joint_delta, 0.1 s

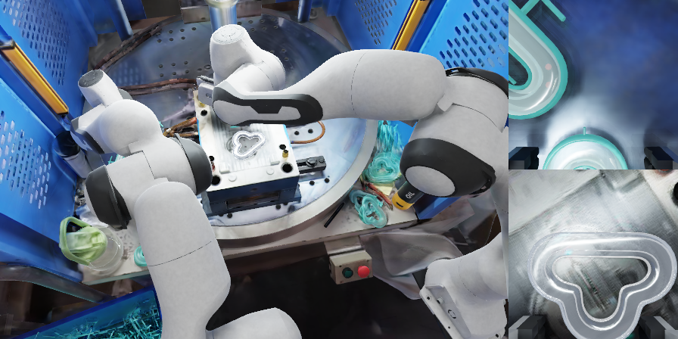R joints 44 42 -8 -79 6 120 119, 580 146 190, 1 1 -100, -63 -78 -1, 70. L joints 6 63 11 -68 -18 130 -46, 737 474 18, 4 -6 -100, 91 41 1, 77. Camera 16 252 919, 46 -14 -88, -28 -96 0

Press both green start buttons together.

R499482501502502474500501 L492438509457507476498501
